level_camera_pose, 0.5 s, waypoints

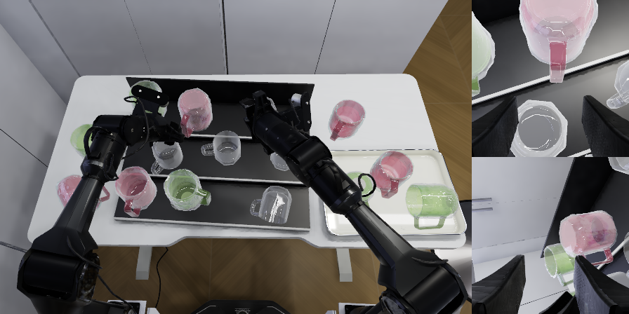R 15 585 419, -46 43 78, 19 90 -39, 37. L -190 687 444, 20 82 54, 93 2 -38, 51. Camera 881, -2 89 46, 100 2 0
R504646355454543578519590461037 L453672361520582554593502462051

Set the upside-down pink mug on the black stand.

R496645361449538577504590457037 L456674366523582553592500460050
